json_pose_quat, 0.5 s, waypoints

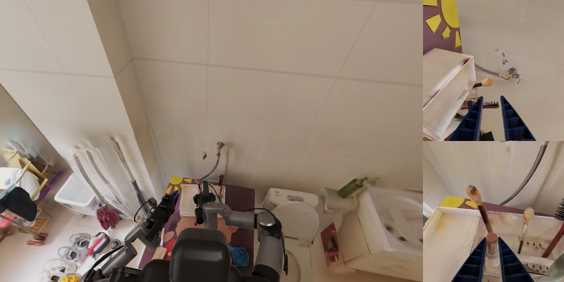R 530 7 126, 76 21 -62, 22 -97 -6, 17. L 478 145 200, 92 -29 -28, 32 8 95, 25. Camera -69 -50 1229, 68 2 -73, 6 -100 3
{"right": {"position": [0.530, 0.007, 0.126], "rotation": [0.075, -0.895, -0.084, -0.432], "gripper": 0.017}, "left": {"position": [0.478, 0.145, 0.200], "rotation": [0.512, 0.602, 0.528, 0.312], "gripper": 0.025}}

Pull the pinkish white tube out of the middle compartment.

{"right": {"position": [0.535, 0.002, 0.175], "rotation": [0.074, -0.895, -0.085, -0.432], "gripper": 0.002}, "left": {"position": [0.477, 0.134, 0.201], "rotation": [0.511, 0.602, 0.527, 0.313], "gripper": 0.060}}
